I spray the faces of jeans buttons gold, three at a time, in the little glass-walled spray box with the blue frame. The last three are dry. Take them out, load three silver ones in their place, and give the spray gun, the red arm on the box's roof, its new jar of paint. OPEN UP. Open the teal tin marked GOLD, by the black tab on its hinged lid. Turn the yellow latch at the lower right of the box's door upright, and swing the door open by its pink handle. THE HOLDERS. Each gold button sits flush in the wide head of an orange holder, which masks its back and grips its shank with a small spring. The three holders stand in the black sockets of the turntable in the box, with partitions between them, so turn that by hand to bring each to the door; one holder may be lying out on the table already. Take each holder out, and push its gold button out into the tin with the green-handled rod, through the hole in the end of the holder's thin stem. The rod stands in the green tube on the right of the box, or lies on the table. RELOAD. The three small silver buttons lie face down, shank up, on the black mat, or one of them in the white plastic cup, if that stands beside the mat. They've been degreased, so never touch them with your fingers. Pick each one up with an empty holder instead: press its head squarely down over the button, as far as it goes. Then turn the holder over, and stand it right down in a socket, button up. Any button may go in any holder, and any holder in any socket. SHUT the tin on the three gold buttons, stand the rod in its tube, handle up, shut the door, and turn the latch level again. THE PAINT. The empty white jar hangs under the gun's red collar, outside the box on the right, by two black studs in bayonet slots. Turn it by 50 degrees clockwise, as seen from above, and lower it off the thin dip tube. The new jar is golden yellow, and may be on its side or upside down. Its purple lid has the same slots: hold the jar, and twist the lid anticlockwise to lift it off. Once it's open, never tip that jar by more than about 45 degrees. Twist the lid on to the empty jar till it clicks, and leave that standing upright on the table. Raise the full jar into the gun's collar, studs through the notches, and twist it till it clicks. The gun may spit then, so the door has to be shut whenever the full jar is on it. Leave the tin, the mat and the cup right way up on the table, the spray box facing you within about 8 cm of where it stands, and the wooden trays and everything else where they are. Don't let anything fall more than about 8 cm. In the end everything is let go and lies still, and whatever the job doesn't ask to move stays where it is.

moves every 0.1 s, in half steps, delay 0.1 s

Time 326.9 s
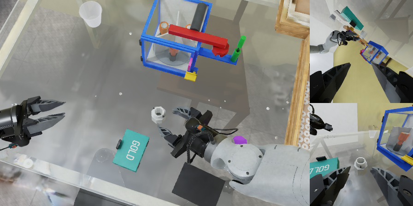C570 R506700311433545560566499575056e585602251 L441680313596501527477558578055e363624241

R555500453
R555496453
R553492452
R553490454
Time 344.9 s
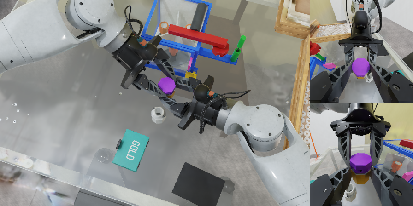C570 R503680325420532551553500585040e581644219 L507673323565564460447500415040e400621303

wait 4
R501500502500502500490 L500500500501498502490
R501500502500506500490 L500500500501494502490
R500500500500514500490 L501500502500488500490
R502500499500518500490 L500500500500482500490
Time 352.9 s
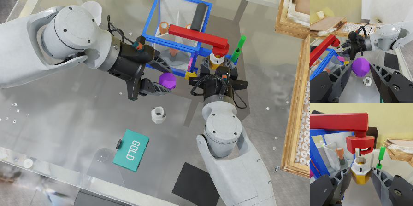C570 R541690354510531595599499490040e560661218 L507666324576565491489500401040e387621294

hold
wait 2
R500494500501508502490
R500490500501514502490
R498490499501514502490
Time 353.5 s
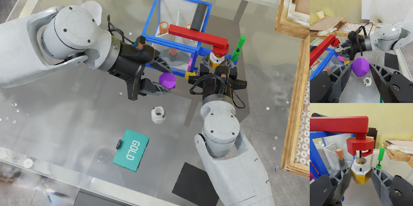C570 R541689354513530594599500487040e559661218 L507666324576565491489500401040e387621294

R501490498498516501490
R503490497498516501490
R500488500501514502490
R502492499499516502490
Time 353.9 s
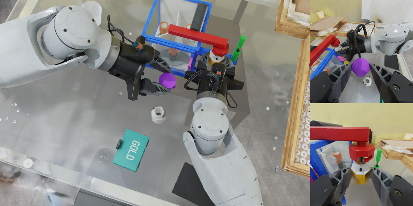C570 R541686354523530593597500476040e554663220 L507666324576565491489500401040e387621294

R501492498499516502490
R501490498500508500490
R502490499
R504496499
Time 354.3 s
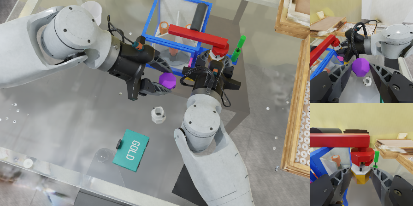C570 R540684354529530591595501469040e550665221 L507666324576565491489500401040e387621294

R506494498
R506490498
R506492498
R506490500
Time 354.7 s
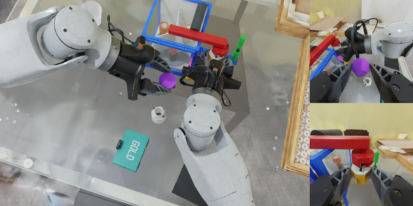C570 R540684353529531590595501469040e550665221 L507666324576565491489500401040e387621294

R506484500
R507484502
R507480502
R505476503
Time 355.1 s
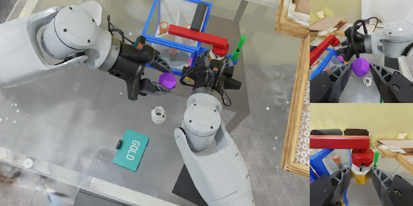C570 R540684353529532590595500469040e550665221 L507666324576565491489500401040e387621294

R500500500500500500490
R500500500
hold
hold
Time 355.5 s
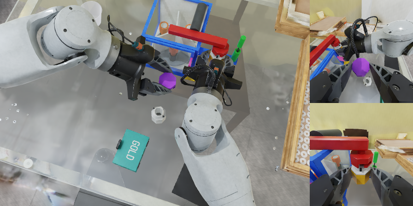C570 R541683353529532590595500469040e551665221 L507666324576565491489500401040e387621294

hold
R500494500
R500490500
R501486502
R501482502
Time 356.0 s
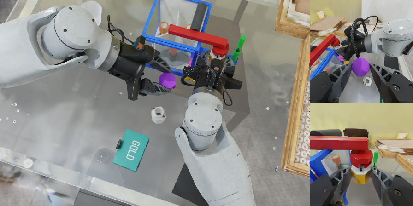C570 R541683353529533590595500469040e551665221 L507666324576565491489500401040e387621294

R501480504
R501486502502502499490
R501488502
R501486502
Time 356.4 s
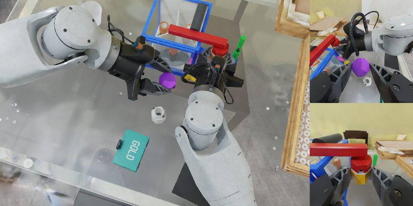C570 R541680353530532590595500469040e551664222 L507666324576565491489500401040e387621294

R501484502
R501480504
R501480504
R500500500500500500490
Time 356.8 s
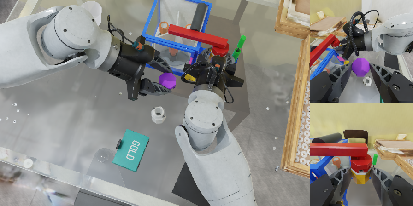C570 R541680353530534589595499469040e551664222 L507666324576565491489500401040e387621294

hold
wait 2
R500496500500496500490
R500496500500492500490
R500496500500484500490
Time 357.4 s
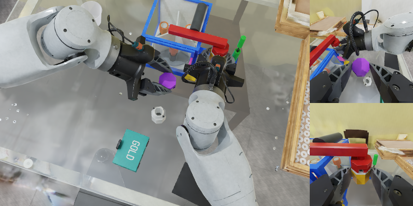C570 R541680353528534590596499470040e552664222 L507666324576565491489500401040e387621294

R498496501500476500490
R498496501502474499490
R500496500502474499490
R498496501500472500490
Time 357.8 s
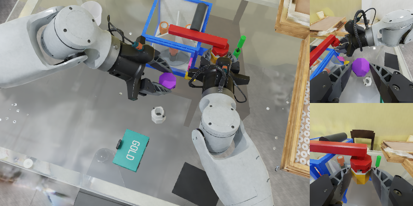C570 R541680353514533593599499486040e560661219 L507666324576565491489500401040e387621294

R498496501500472500490
R500498500500472500490
R498498501500470500490
R498498501500468500490
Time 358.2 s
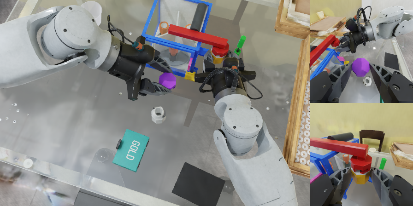C570 R540680353494534594600499506040e568656217 L507666324576565491489500401040e387621294

R500500500500468500490
R500500500500468500490
R500500500500468500490
R500500500500468500490
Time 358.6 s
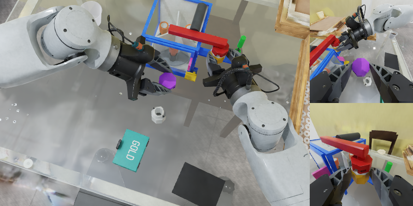C570 R540680353473534590596500529040e575650218 L507666324576565491489500401040e387621294

R498502501500470500490
R500502500500472500490
R499502498500474500490
R500502500499478498490
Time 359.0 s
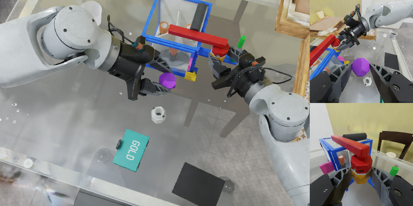C570 R539680353454533582587500549040e579646222 L507666324576565491489500401040e387621294

R500502500499482498490
R500502500500490500490
R500500500500500500490
R500500500500500500490
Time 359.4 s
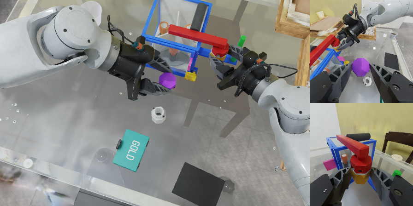C570 R539680353446533578582499557040e579644225 L507666324576565491489500401040e387621294

hold
hold
hold
hold
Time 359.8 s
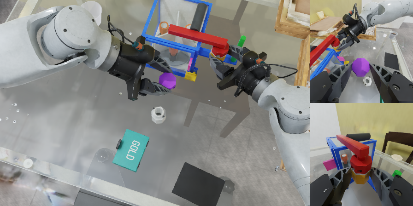C570 R539680353446533577582499557040e579644225 L507666324576565491489500401040e387621294

R500500500500500500517
R500500500500500500517
R500500500500500500515
hold
hold
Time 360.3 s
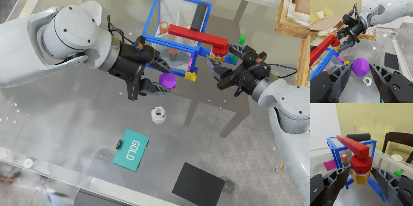C570 R539680353446533577582499558056e580644225 L507666324576565491489500401040e387621294

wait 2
R515492481
R526486466
R527490470
R517476456
